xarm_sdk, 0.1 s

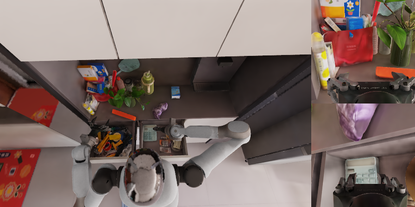R 361 -54 163, 35 47 -81, 0 -87 -50, 50. L 421 353 302, 93 -24 -27, -24 -97 2, 102. Camera -25 -36 1327, 48 -2 -88, -4 -100 0
right.set_servo_cartesian([361.5, -53.8, 162.5, -148.5, -17.5, -10.4])
right.set_gripper_position(420)
left.set_servo_cartesian([420.9, 353.5, 301.9, 175.3, -74.0, -9.3])
left.set_gripper_position(850)

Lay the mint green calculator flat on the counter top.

right.set_servo_cartesian([365.8, -50.4, 130.0, -148.8, -17.0, -10.3])
right.set_gripper_position(414)
